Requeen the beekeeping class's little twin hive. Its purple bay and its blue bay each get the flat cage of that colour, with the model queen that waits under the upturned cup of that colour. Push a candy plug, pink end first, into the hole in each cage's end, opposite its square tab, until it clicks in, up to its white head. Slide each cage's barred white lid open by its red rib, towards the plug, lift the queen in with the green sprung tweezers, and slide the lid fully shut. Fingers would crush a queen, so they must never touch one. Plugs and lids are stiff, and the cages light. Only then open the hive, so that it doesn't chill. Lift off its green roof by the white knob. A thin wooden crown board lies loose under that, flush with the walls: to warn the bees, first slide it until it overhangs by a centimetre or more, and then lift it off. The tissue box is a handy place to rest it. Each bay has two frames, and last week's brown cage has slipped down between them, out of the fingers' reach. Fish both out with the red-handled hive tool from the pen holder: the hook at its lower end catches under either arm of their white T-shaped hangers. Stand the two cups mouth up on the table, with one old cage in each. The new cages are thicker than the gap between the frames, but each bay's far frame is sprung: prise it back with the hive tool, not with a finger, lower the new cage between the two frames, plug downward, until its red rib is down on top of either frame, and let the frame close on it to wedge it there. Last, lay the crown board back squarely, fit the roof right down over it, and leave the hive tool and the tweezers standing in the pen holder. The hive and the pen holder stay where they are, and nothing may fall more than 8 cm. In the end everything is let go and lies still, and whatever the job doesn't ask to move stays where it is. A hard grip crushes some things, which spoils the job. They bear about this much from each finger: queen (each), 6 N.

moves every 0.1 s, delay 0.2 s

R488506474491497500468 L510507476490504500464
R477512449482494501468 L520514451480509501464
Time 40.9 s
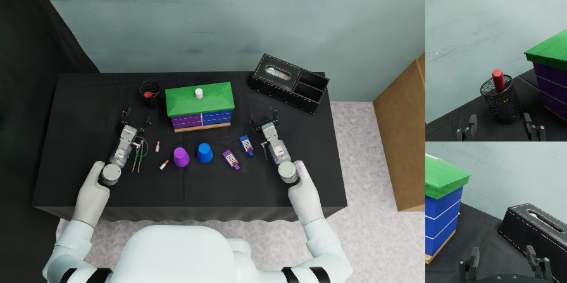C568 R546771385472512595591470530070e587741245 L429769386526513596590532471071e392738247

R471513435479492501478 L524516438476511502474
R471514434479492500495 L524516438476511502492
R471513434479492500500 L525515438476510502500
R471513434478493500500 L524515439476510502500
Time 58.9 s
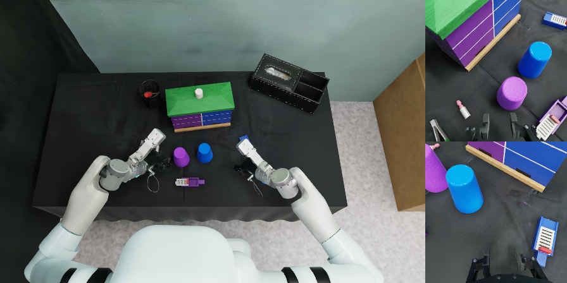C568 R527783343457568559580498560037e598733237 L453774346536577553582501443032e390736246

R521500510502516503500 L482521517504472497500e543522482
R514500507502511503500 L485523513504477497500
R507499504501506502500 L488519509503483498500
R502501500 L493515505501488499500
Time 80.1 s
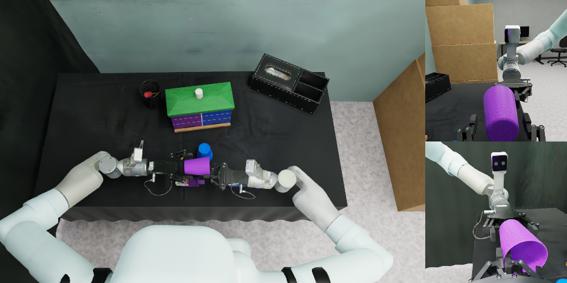C568 R492748317400500510510500600003e605723250 L483748326600500501501500400070e375708271

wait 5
R523502507501501494498 L483502502500500505500
R546506513501501488498 L466505504500500510500
R559510526502502479498 L477509512500500519500
R559513533501503474498 L500511516500500526500
R559511536502503473498 L513507517501501528500
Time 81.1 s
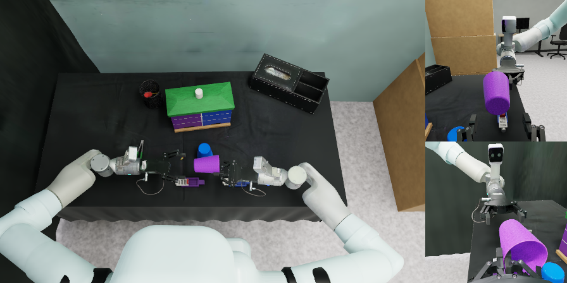C568 R505751321402516511510499599003e609716250 L474753328599516501501499400070e374704271

R559510536503502473498 L514507517501501529500
R559509537503502473498 L515507517501501528500
R559508538502502473498 L517507517501501528500
R558508538501502473498 L516508517501501528500
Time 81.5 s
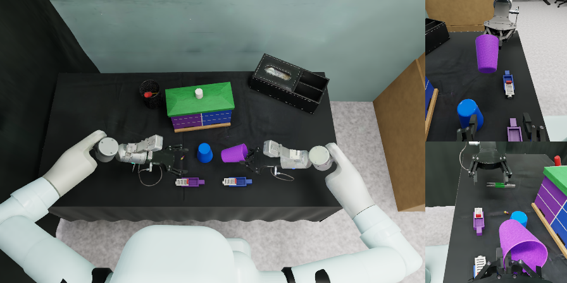C568 R529757334416552513511493599003e612707253 L479758335584555501502498400070e376697278

R556508537501501474498 L517507516501502528500e534491541
R555508537501500474498 L516508517501502529500e543489543
R556508537501501474498 L518508517501501528500
R555507536500501474498 L517509517501501528500
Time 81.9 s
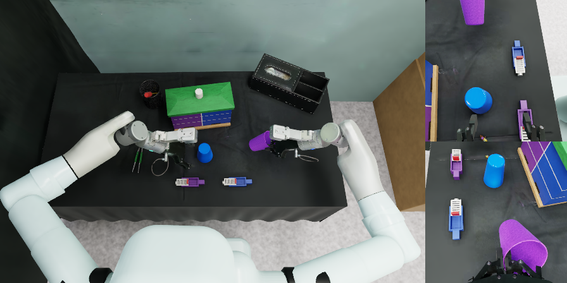C568 R553762348442581514508488599003e610704261 L483764341554584500502499400070e389692293

R555508535499500474498e487484534 L516510517500501529500
R554508536499499474498e485481536 L514508516500501526500
R558508536499499473498 L512506514501501522500
R545511529499500479498 L507505511501500516500
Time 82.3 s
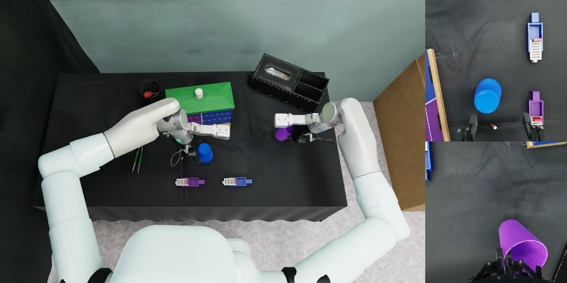C568 R576767361477596513503488599003e605701273 L489768347517598499501499400070e412686306

R533516521499500484498 L505504508501500512500
R518519510499500492498e490494513 L502502505500500506500
R506518503e495494507 L501500502
R505517500 L499499501e503491500
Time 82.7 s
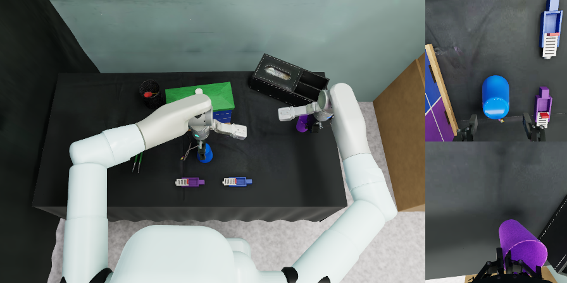C568 R590773370498599512500488599003e599699283 L492770350500600500501500400070e428681310

R502518500 Le503490500
R501513498 L498498503
R501506498
R501502499
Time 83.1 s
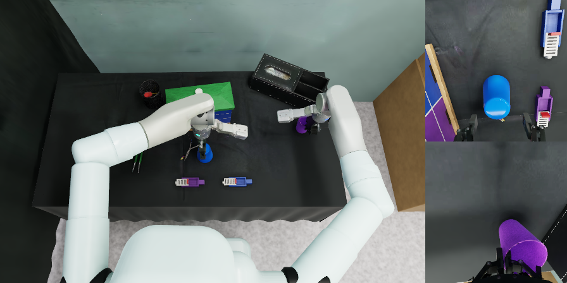C568 R591779371499599512500488599003e597698284 L491770351500600500501500400070e430679311

hold
hold
hold
hold
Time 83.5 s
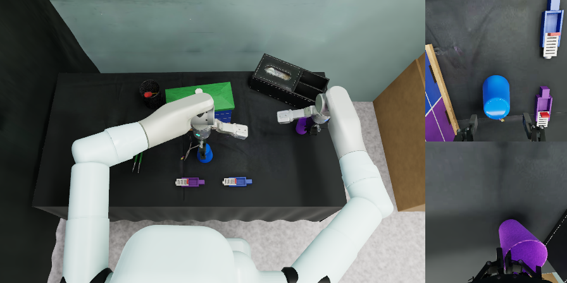C568 R591779371499599512500488599003e597699284 L491770351500600500501500400070e430679311

hold
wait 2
R500500500500500499524 L500510501
R500500500500500499524 L500519501
R500500500500500499519 L500525500
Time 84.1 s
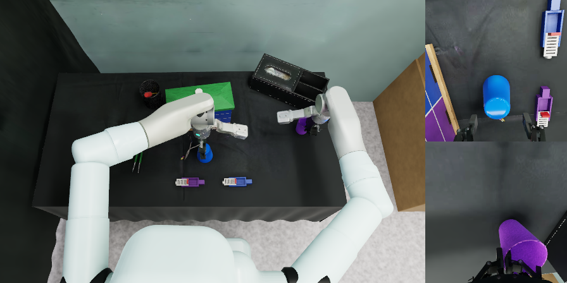C568 R591779370499599511500489599006e597699284 L492771351500600500501500400070e430680311

L500524500
Re501491501 L500519499
Re502490502 L500515498
R503498500 L500508499
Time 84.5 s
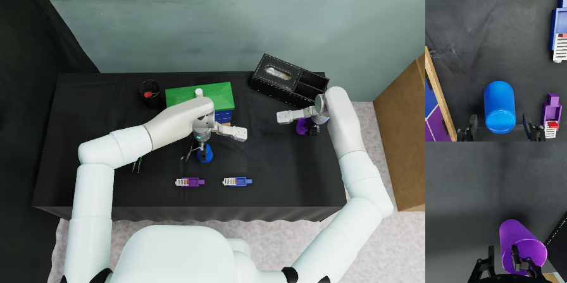C568 R590780370499599511500489599025e597698285 L492779352500600500501500400070e432684310

L500504499
L500501500500500500460
L500501500500500500460
L499501500500500500460
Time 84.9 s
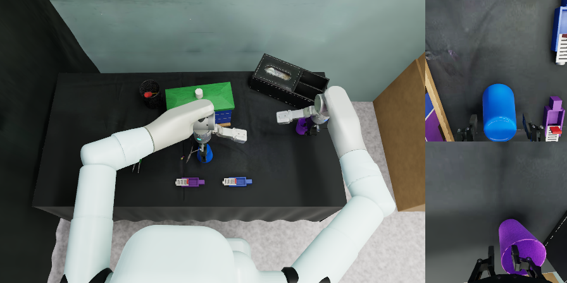C568 R591779370500599511500489599025e597697285 L492781351500600500501500400059e432686310

L500501500500500500460
L500501500500500500460
L500501500500500500460
L500501500
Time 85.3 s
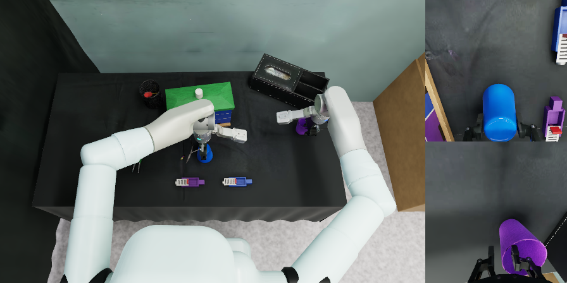C568 R591779370500599511500489599025e598696285 L492781351500600500501500400048e432686310

hold
L499500499
L499500499
R497477495500500502500 L500491500
R493454490501500505500 L500481500
R474457481503500516500 L499468499500500497490
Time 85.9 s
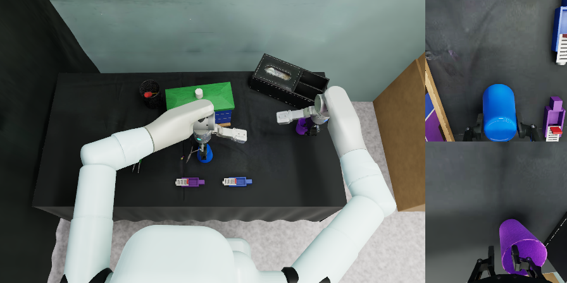C568 R590777369500599510500490599025e600695283 L492781351500600500501500400048e431684310

R457474471503501525500 L499462497500500493490
R452487462502501529506e526497460 L496468491501500483490
R452490461502500529506e523497461 L495477486501500474490
R455490460501500528500 L490485481499499470490
